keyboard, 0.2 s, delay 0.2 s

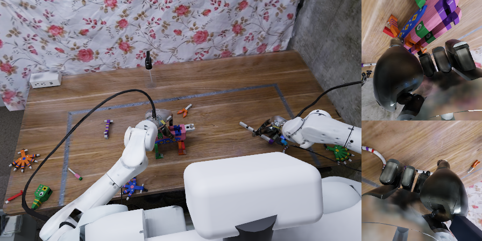R 311 962 695, -64 75 16, -65 -42 -64, 33, tips 0 -150 239, 1 -194 240, 9 -149 145, 31 -152 139, 49 -153 126. L -39 942 687, 25 97 4, -20 1 98, 42, tips -35 146 228, -35 201 226, -17 158 128, 3 162 122, 21 171 111. Camera 1060, 0 78 62, 100 0 0

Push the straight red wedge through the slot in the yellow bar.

R> d26 r3 s1 i3 q1 l4 x2 L> d1 f1 s2 x42
